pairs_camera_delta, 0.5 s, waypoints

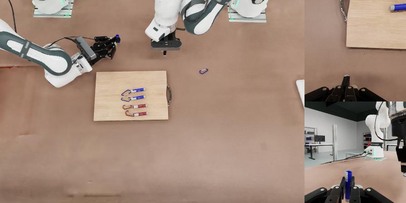R -164 -290 1088, 78 -59 20, 62 75 -24, 13. L 58 -230 1087, 0 40 91, -100 1 -1, 2. Camera 1030, 0 -32 -95

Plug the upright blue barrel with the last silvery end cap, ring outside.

R: position x=+0 y=+0 z=+0 grip=-13 | L: position x=-109 y=-57 z=-69 rotation rx=+3.0 ry=+12.9 rz=+35.5 grip=-2
